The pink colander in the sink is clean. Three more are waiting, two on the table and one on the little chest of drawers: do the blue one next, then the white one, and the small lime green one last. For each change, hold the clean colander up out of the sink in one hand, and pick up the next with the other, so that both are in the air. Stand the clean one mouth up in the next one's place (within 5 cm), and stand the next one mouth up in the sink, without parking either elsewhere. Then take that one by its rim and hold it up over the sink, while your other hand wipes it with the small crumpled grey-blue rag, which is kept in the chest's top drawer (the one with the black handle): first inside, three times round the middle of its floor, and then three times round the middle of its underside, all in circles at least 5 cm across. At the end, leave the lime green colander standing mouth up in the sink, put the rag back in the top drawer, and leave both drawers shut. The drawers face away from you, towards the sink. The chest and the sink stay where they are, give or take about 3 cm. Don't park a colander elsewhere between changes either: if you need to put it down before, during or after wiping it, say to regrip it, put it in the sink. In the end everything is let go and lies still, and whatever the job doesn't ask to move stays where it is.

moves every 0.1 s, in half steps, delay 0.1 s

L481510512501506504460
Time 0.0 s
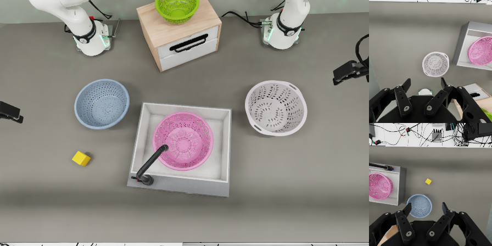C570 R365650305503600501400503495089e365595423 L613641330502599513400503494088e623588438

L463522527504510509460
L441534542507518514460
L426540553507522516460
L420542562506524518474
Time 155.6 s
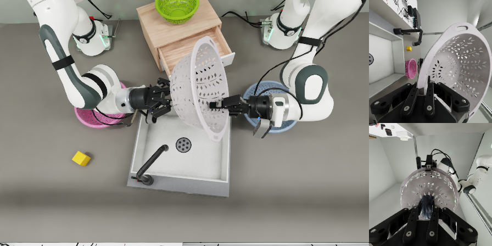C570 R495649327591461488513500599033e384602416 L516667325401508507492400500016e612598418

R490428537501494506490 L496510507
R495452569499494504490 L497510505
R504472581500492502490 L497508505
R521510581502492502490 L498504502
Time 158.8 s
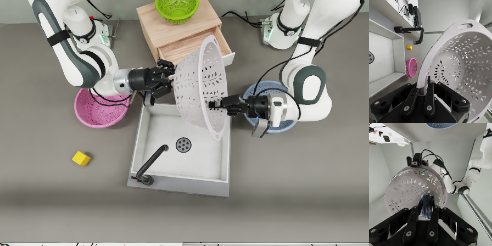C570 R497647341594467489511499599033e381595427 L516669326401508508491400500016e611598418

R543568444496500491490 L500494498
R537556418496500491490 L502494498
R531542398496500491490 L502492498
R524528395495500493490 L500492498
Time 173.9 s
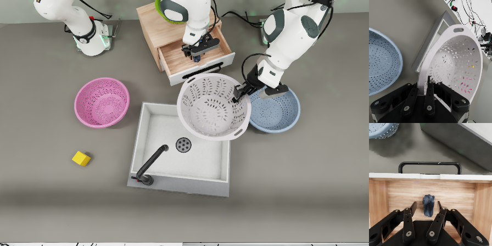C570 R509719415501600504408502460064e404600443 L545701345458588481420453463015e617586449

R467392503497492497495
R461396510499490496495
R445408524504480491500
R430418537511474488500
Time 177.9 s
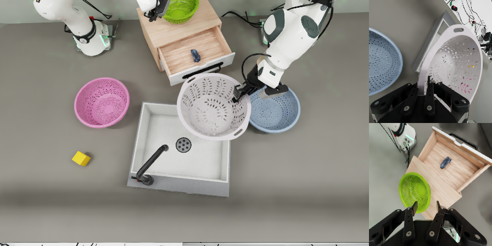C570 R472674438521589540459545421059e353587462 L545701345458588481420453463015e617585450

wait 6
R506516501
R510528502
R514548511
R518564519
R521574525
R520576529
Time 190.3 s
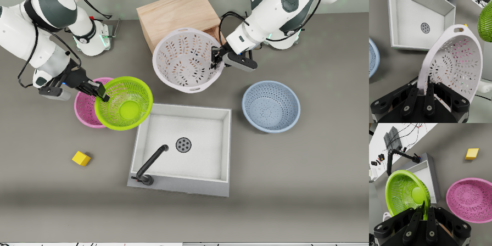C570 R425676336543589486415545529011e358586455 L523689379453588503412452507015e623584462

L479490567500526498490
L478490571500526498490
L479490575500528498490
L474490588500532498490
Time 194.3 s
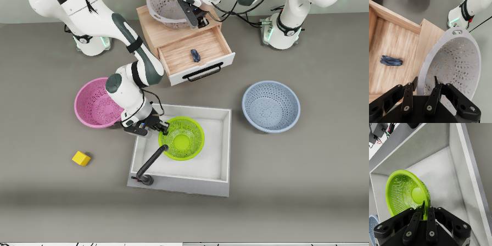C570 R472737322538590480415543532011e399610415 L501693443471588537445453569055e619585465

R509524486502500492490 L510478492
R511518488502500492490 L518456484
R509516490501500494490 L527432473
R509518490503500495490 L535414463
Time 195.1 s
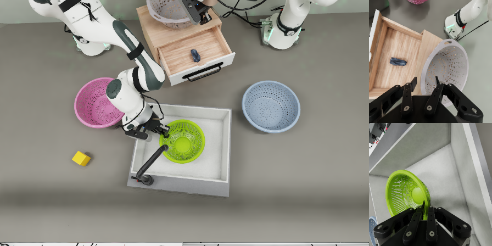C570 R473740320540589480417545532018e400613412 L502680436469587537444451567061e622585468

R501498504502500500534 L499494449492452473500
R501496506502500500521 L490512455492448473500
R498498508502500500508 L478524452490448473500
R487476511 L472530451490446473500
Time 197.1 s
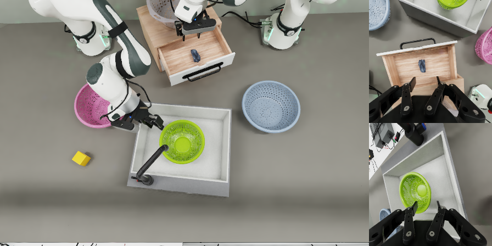C570 R465721324541589481417545532059e391601422 L501692416493600506403494475064e610586459

L535516491491482488500
R503502497 L537516490491482486500
R503504495 L538516488489480485500
R501504494 L533514489491482488500
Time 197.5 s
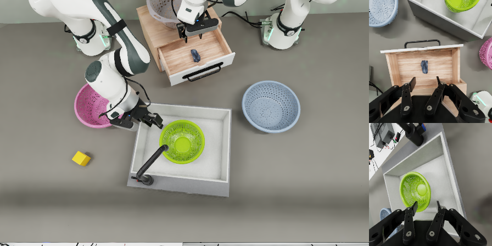C570 R464720325541589481417545532059e390600423 L504694416496600505405497468064e610586459

R501504494 L529510490490488490500
R501504494 L525508491492492492500
R501504494 L523506491492494492500
R501504494 L523504491491494494500
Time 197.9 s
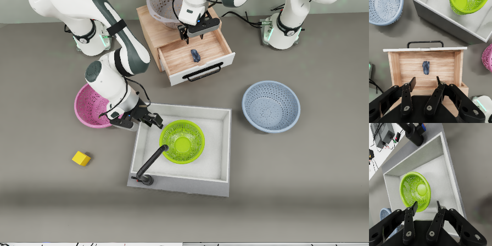C570 R464720325541589481417545532059e390600423 L505695416497600504407499464064e610586459

R501504494 L523504491491494494500
R503504495 L518502494491496494500
R503504497 L513500497495498497500
R503504497 L508496500
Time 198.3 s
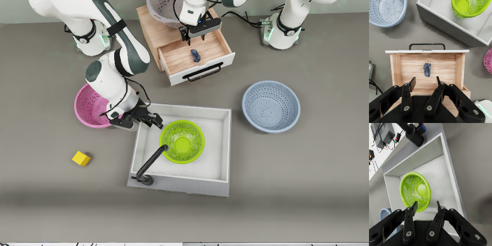C570 R464720325541589481417545532059e390600423 L507696415500600502408501462064e610586459

R503504497 L506496499
R503504497 L506494499
R503502497 L506494499
R503500497 L504494499
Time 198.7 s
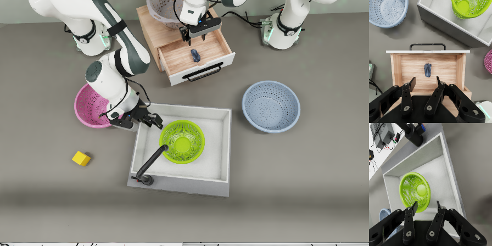C570 R464721325541589481417545532059e390600423 L507696415500600501408501462064e610586459

R505498497 L504496499
R505498497
R505498497
hold
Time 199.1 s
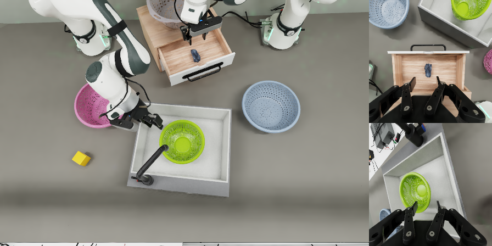C570 R464721325541589481417545532059e390600423 L508695415500600500408500461064e611586460

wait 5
L498502502
L495502503
R502514500504502499500 L495520503500504500500
R503528497506506499500 L495538505
R510548492507506497500 L495566505500506500500
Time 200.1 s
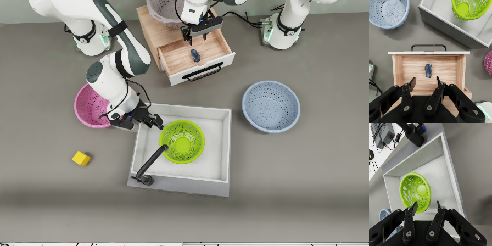C570 R465721324541589481417545532059e391601422 L509696414501600500408501461064e611586460

R520560486507506497500 L491590504500506502500
R520550486505506497500 L487578503
R525550481503506497500 L485586505
R529550480501506494500 L483588502
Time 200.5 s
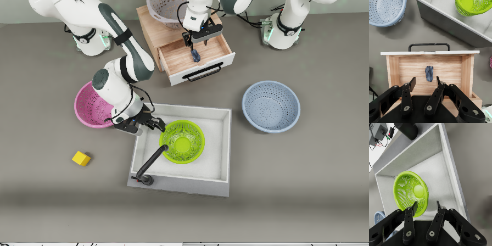C570 R466729324539590483416543534059e394604418 L510706414501600500407501463064e609586457

R524538483499506494500 L483572504
R524538483499504494500 L482572506
R522540483499504496500 L482572506
R520538482 L484568507
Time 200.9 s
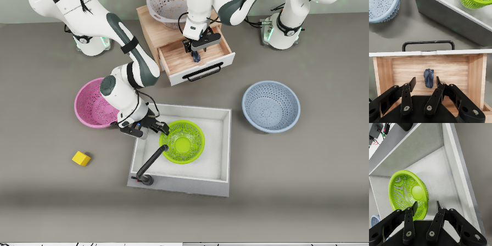C570 R470736323539590483417543535059e397609415 L510716414501600500407501464064e605588451

R520536482 L484564507
R513524487499502496482 L484544507500500502488
R509512490499502494482 L485526505500500502488
R504502491499502494483 L485514503500498502488
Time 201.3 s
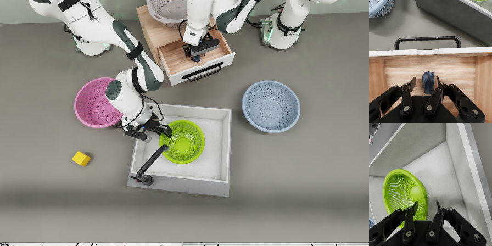C570 R472741321539591483417542536049e400613412 L509724415501600500407501464058e601589447

R502496492497502493500 L485506501
R499494494 L485504501
R499496496 L485504501
L487506501
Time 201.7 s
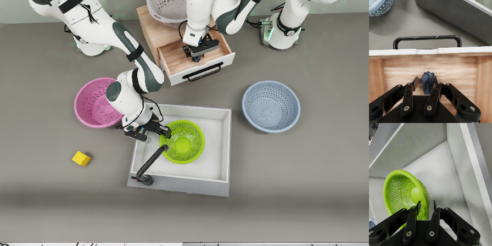C570 R473741321540590483418543536040e400614411 L509724415501600500407501464051e601589446

L489506502
L491506502
L494504501
L494500499
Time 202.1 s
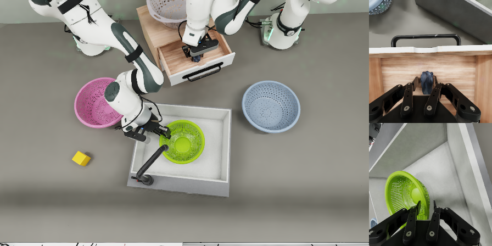C570 R472741320541589482418545536040e399614411 L508725415500600500407500463051e600590446

L496498499
R497498503 L498494498
R497496503 L500494498
R497496503500500502460 L502494498500500498460
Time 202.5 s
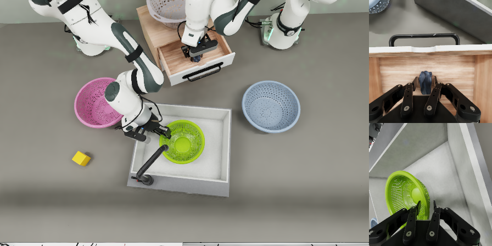C570 R473741320542589482418545536040e399614411 L507725415500600500407500463051e600590445

R497496503500500502460 L504496501500500498460
R497498503500500502463 L506496501500500498460
R497498503500500502480 L508498502500500498463
R497498503502500502489 L508498502500500498466
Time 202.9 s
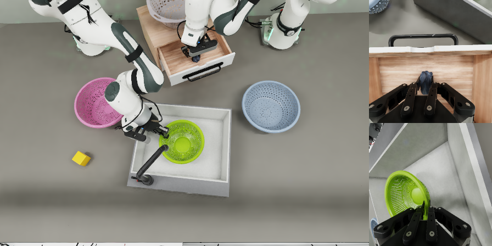C570 R473741320542589482418545536011e399614411 L507725415499600500407499463033e600590445

R497498503502500502489 L508498502500500498467
R497498503502500502489 L508498502500500498467
R497498503 L506498501
R497498503 L506498501
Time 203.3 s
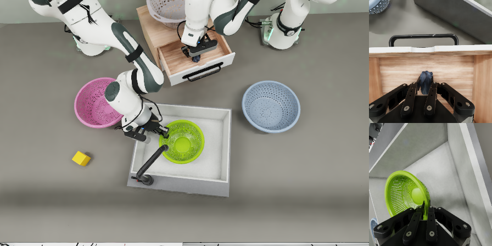C570 R473741320541589482418545536011e399613411 L507725415500600500407500463033e600590445

R497498503 L504498501
R495498503 L504498501
R495498503 L504498501
R495498503
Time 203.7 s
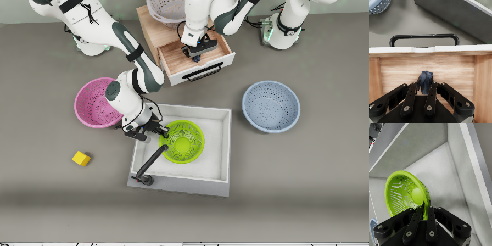C570 R473741320541589482418545536011e400613411 L507725415500600500407500463033e600590445

R500474502 L502472500
R503450503 L502446500
R510414500 L499408496
R516382500 L495376495501498504490
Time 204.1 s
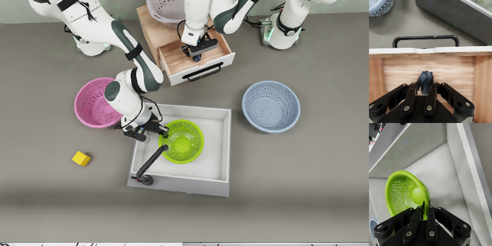C570 R472738320540590483418543537011e399612413 L508722415502600500407502463033e601589447

R522362503498498502490 L486372462502490511490
R523352505497494505490 L479380430505480515490
R523368507497490512490 L480416407508474518490
R523384505498488518490 L480448399510470519490
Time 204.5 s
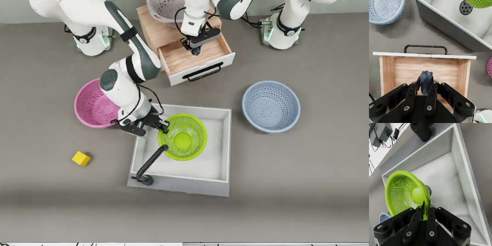C570 R474723320538591483416542536011e397606419 L506707411499600499410499457032e606587453

R527400500497486522490 L480474399512470519490
R526434494496490516490 L481490432511480515490
R530442494496488516490 L476490435511480517490
R529444500498484520490 L473486430510478519490
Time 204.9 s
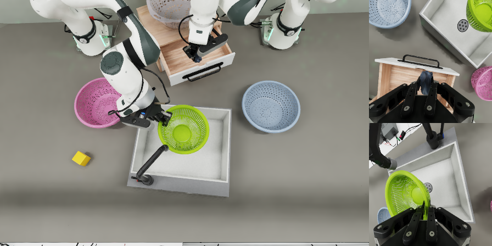C570 R475706323528595486410531530011e395601425 L507698395492600501418494443032e608587451

R530434505499482524490 L474480416510474521490
R533442499496486516490 L477484429508478518490
R536442506496486516490 L478482423508476518490
R532444513496484520490 L479480421510474519490
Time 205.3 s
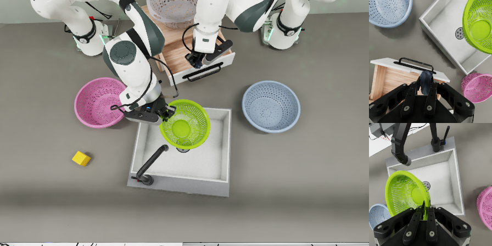C570 R476699325518598488405521525011e396601426 L507696386486599503425491434032e608587449

R530438523497482524490 L480476409510470521490
R533448516496484516490 L480482426508476518490
R534454512497486512490 L483482422508474518490
R531462509497488512490 L482478418508472518490
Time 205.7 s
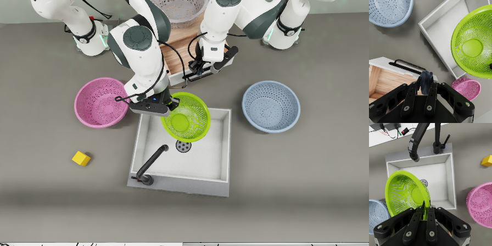C570 R477691330506599489402508518011e397601428 L507691375479598504435489425032e608588446

R526464510497488512490 L484474406508468520490
R530472505496490507490 L483480422506474518490
R533482499497492503490 L486480419506474518490
R530490494498494500490 L485478414508472518490
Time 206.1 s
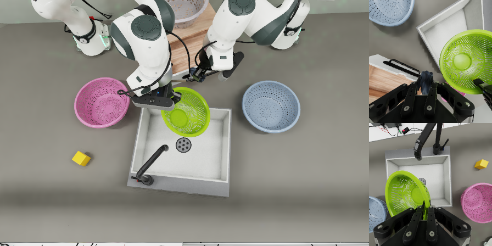C570 R477686332500599489401502514011e398601429 L508687364472596503446487417032e608588443

R528496492496494499490 L487472403508468520490
R529496490497494497490 L488480419506474518490
R531498491497494497490 L488480415506474518490
R529498490497494497490 L487478411508472518490
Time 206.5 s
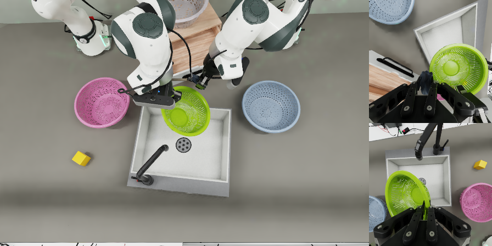C570 R477685332500599489401501514011e398601429 L509683354466594501458486410032e609589440

R525502491 L490472399508468520490
R516504491 L488478415506474518490
R510506492 L485490411506472518490
R505504495 L479500405508470520490
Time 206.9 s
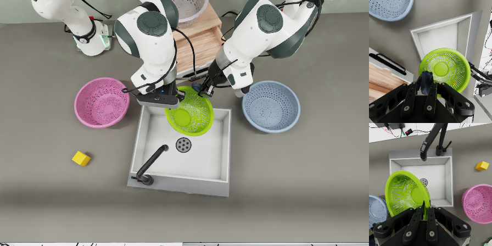C570 R480685332500599488401502513011e400602429 L510679343461592499471486405032e609590436

L476506400508468520490
L466532416507476516490
R498496502 L459550435503484513490
R498496502 L455560453502490511490
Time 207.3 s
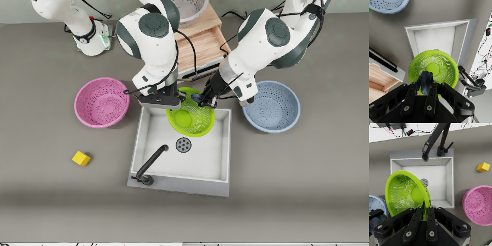C570 R481686331500599487401502511011e400603428 L509680333456590496483488402032e607593430

R497498503 L455556465502492509490
R499498504 L461538473502492509490
R501498506 L465528476500494508490
R501498506 L470522477500494508490
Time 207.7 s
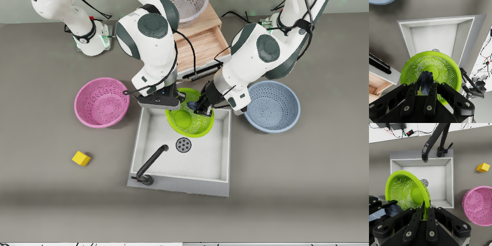C570 R480686330500599487401502511011e400603428 L505687331455589496485489402032e605596425

R501498506 L472522479499494506490
R499498506 L474522480501494506490
R499498506 L474524480499496506490
R499498506 L476524478499496506490
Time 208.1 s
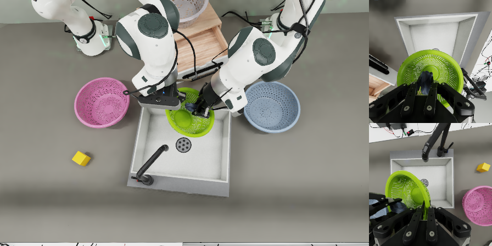C570 R481686331501599487401502511011e400603428 L503690331454589496486489402032e604597423

R499498506 L476524478499496506490
R499498506 L478522479499496506490
R499500506 L480516479499496506490
R499500506 L483510478499496506490
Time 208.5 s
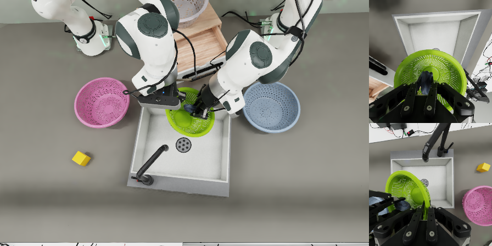C570 R481685331501599487401502511011e400602428 L502692330454589496486489402032e603598422

R497502503 L483508478499496506490
R497502503 L484506480499496506490
R497502503 L485506484
R497502503 L488506489
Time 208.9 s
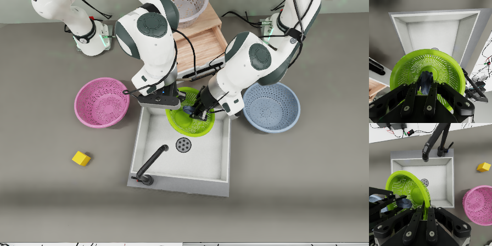C570 R481685331501599488401503511011e400602428 L501693329453588495487488402032e602599421

L493504494
hold
hold
L503496503
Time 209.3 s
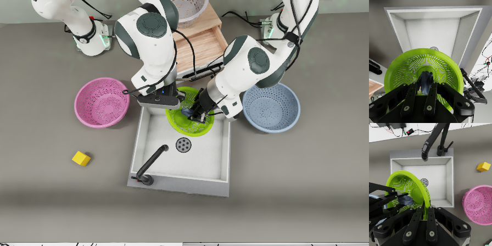C570 R480685331501599488401502511011e400602428 L500694327452588495488488401032e602600420

L503496503
L503498503
L503498503
L503498503
L503498503
L503498503
L503498503
L508522502500502492490
L510548502502502484490
L514564520509506477490
L519576535518508473490
L500562553528512486490
